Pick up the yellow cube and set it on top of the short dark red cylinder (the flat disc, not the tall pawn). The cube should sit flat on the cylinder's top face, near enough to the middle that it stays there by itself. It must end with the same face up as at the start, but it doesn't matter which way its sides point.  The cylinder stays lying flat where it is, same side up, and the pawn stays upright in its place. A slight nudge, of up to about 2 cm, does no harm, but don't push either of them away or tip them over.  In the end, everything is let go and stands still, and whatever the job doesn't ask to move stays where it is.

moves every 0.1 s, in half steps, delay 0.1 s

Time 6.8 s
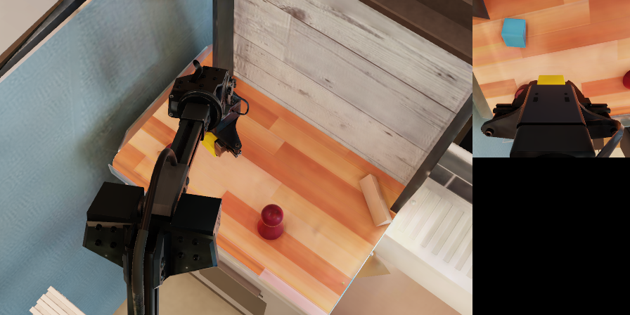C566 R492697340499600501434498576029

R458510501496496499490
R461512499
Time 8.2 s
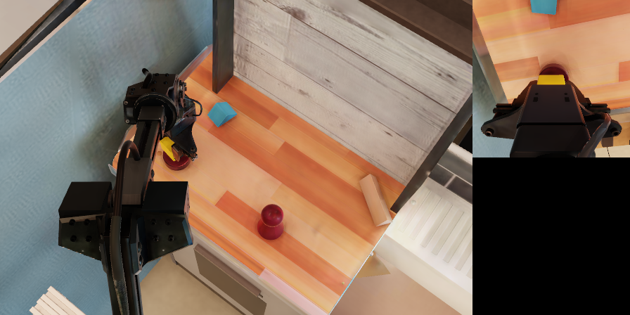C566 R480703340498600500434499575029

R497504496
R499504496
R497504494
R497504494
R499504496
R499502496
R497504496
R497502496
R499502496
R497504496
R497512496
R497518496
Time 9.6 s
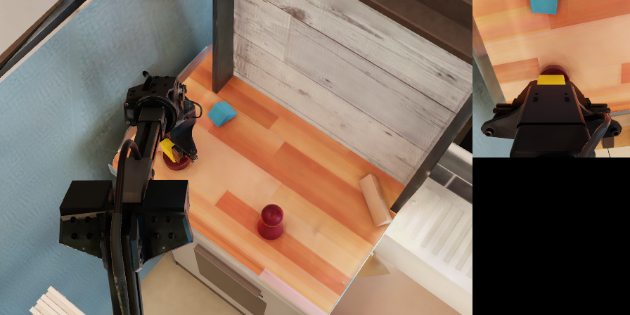C566 R480705340498600500434499575029

R497510494498498498527
R499506494498498498527
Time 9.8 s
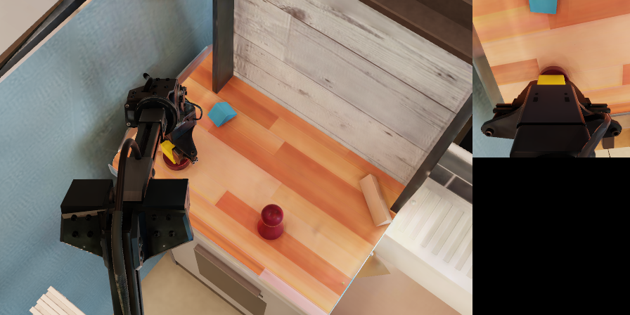C566 R480706340498600500434499575033

R497504494498498498523
R497504496498500498505
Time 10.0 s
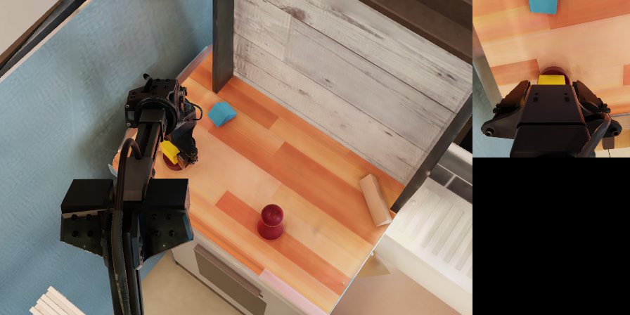C566 R480706340498600500434499575052

R497504496
R497504494
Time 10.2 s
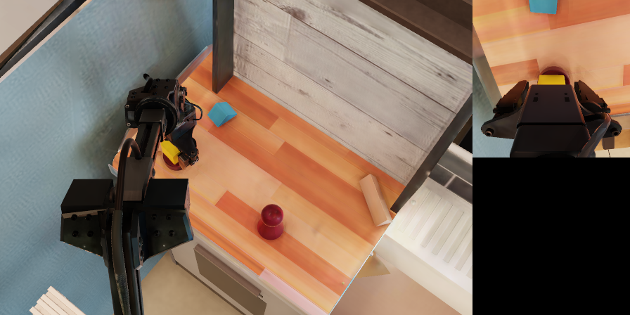C566 R480706340498600500434499575055

R497504494
R497484494
R497464496
R499440494
R497414496
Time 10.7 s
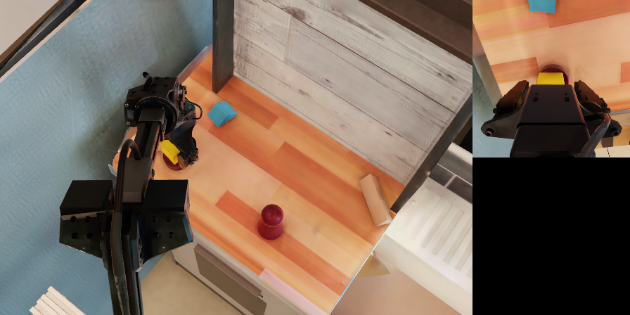C566 R479703339498600499434500575055

R498440498
R498474502
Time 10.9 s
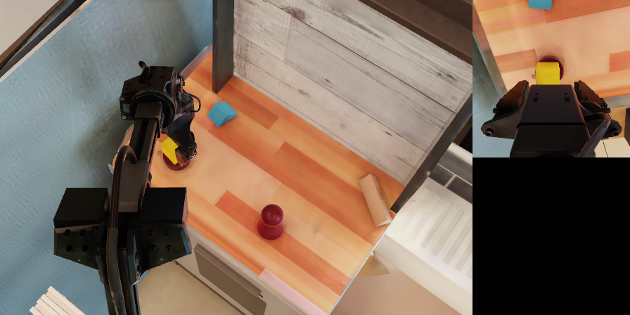C566 R479694339498600500434499575055

R500494498
R499498494
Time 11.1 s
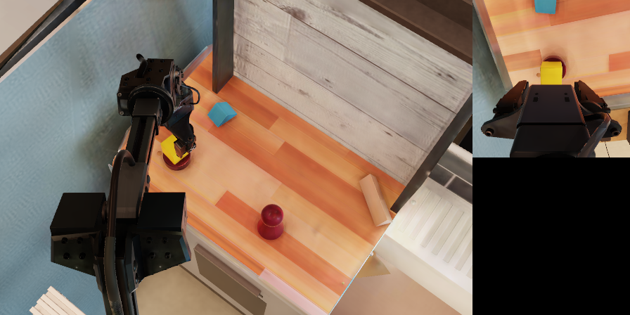C566 R479694340498600501434498575055

R499498494
R499498496
R499500494
R499498496
R499498496
R499498494
R499498494
R499498496
R499500494
R499498496
R499498496
R499498496
R499498494
R499498496
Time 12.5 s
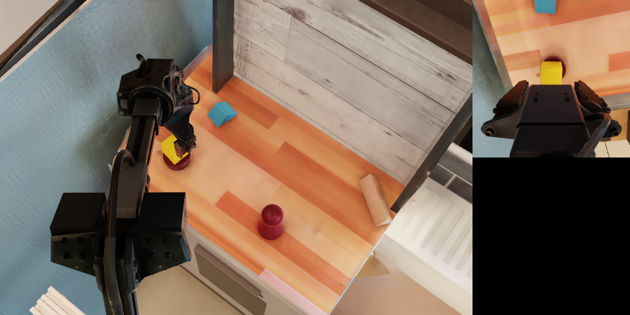C566 R479694339498600500434499575055

hold
hold
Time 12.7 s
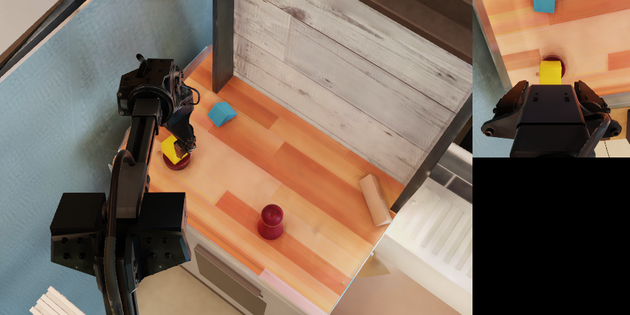C566 R479694339498600500434499575055

hold
hold
hold
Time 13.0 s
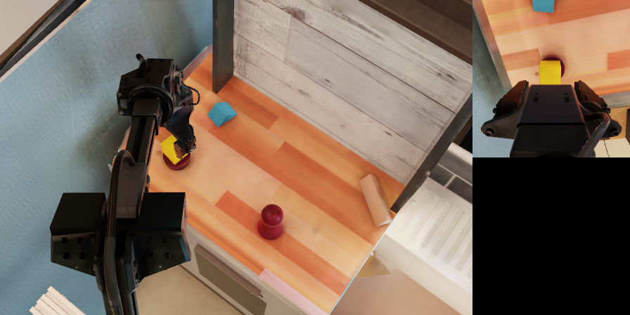C566 R479693339498600499434499575055

hold
hold
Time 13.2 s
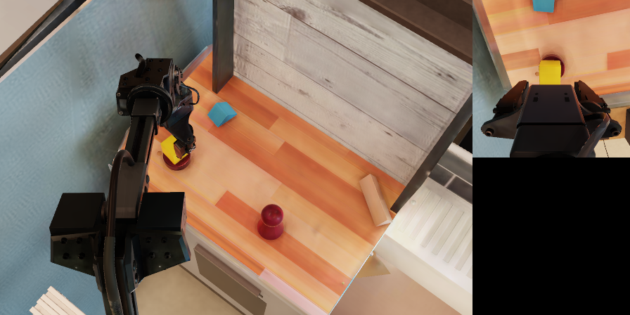C566 R479693339499600499434500575055

done
